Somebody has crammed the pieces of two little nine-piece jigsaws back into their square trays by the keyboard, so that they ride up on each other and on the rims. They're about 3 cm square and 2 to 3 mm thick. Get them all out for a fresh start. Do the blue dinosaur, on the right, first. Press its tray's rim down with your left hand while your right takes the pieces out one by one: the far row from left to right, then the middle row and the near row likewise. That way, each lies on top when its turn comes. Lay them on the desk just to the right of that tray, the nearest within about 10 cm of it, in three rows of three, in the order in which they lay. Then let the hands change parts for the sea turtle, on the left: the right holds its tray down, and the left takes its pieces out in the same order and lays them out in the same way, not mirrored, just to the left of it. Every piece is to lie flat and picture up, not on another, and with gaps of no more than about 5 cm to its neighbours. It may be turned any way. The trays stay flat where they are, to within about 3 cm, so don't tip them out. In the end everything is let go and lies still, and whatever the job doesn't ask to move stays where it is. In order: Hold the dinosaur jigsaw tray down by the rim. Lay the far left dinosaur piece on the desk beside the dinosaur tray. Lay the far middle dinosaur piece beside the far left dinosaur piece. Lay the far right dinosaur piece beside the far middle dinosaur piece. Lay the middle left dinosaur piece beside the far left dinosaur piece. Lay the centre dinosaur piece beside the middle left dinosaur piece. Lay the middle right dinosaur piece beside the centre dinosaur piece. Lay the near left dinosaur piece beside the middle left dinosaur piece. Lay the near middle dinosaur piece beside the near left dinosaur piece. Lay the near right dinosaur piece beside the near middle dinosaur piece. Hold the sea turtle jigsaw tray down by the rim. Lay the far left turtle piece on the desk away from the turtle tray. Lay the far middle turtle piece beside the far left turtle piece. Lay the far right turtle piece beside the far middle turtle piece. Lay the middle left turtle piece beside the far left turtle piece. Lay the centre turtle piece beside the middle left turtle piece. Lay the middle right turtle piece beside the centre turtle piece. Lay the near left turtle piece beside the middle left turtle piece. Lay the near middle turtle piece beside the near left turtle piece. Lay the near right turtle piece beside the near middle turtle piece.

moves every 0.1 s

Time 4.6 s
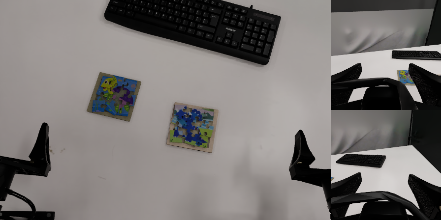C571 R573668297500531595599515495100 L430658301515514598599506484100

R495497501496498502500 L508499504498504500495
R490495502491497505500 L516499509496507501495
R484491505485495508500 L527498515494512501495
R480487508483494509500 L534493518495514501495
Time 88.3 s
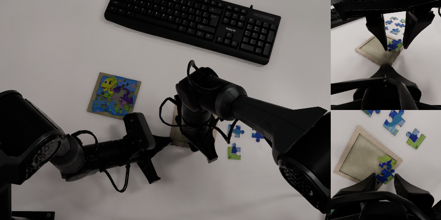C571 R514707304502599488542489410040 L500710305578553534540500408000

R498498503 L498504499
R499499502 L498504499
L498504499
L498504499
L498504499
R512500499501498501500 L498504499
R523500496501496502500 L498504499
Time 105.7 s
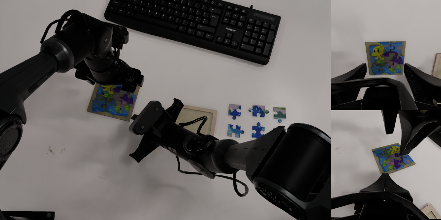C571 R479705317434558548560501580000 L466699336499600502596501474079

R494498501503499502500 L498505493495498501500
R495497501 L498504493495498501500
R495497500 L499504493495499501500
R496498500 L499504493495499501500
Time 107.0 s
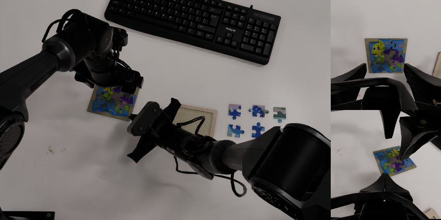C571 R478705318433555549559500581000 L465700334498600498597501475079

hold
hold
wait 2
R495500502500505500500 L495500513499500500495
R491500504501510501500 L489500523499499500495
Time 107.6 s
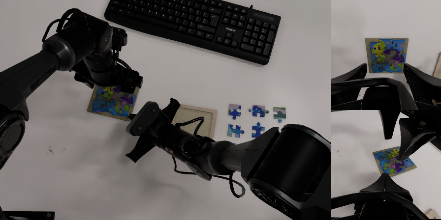C571 R477704318434555551561500579000 L464700335498600497597501476077

R492500503501509501500 L491499522499500500495
R494506504500510501500 L492506519500500499495
R494510504500509501500 L494511516500501499495
R494510505501509501500 L496514516500501500495
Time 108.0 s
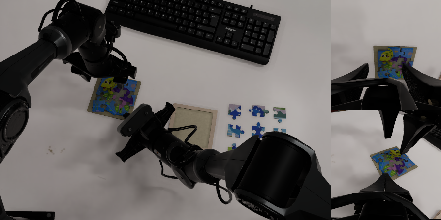C571 R474707319439554558569500572000 L461703340498600495597501478070

R496507503501507500500 L499510514501501499495
R498506502501504500500 L501507510501501498495
R500507501 L503506508501500498495
R500508501 L504506508502499497495
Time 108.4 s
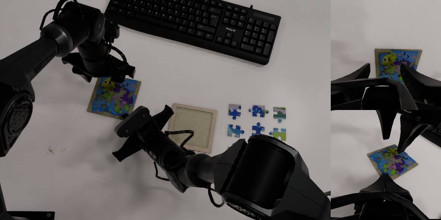C571 R474709320442553562573499569000 L460706341498600493598501478063

R500507500 L505506508502499497495
R500506499 L504504507502499497495
R501506499 L503503506501500498495
R503508497498500501500 L502501505502501499495
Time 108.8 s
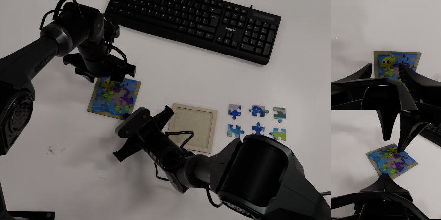C571 R474710320442552563573499568000 L460707342500600493598499480056

R505510495 L502501505502501499495
R505510495 L502501505502501499495
R506509495 L502501505502501499495
R506509494498500498500 L502500504501501499495
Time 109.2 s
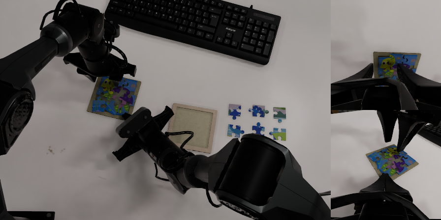C571 R473710320441550563574501568000 L461707343500600494598499479049

R505510494498499497500 L501500503501500499495
R506509495498499497500 L501500502500500500495
R506509495498499497500 L501500502500500500495
R506509495498500497500 L501499501500500500495
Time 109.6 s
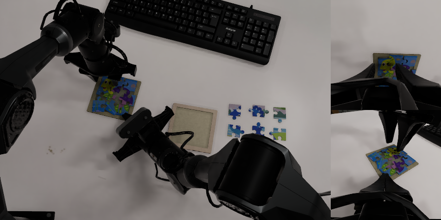C571 R474710320441550564574500568000 L461707343501600494598498479042

R505509495498500497500 L500499500500500500495
R504508496498500498500
R504507496498500498500
R503506497
R502506497
R502506497
R502505497
R502505498
R502505498
R501503498
R501503499
R501503499
R501502499
R501502499
R501502499
R501502499
R501502499
R501502499
R501502499
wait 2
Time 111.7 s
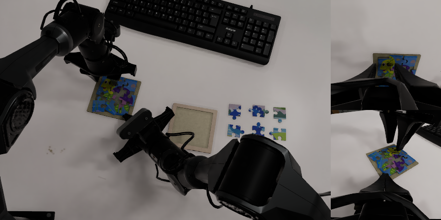C571 R474710320441550564574500568000 L461707343501600494598498479038

hold
L499503501501499499500
L499506502501498498500
L499509501
L499511498
L499511496
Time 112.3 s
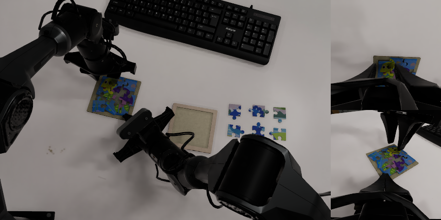C571 R474710320441550564574500568000 L461708344503600496598497481038

L498511495
L498510495498500500495
L499509495498500500495
L499508496498500501495
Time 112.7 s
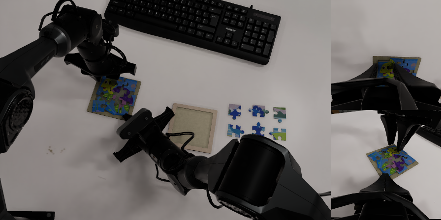C571 R474710320441550564574500568000 L461709344503600496598496481033

L498507496499500501495
L498507496499500501495
L498507496499500501495
L498505497499500501495
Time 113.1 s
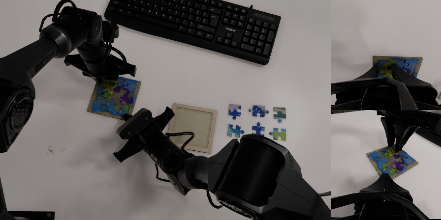C571 R474710320441550564574500568000 L461710344503600496598496481026

L499504498499500500495
L499503498499500500495
L499503498
L499502498
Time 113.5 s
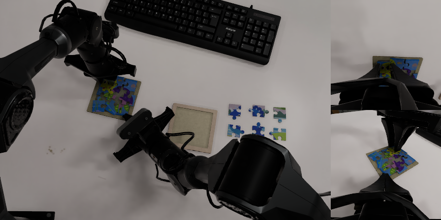C571 R474710320441550564574500568000 L461710344503600496598496481021

L499502498
L500502498
L500495500
L500488501
L501485501
L501483502
L501484504
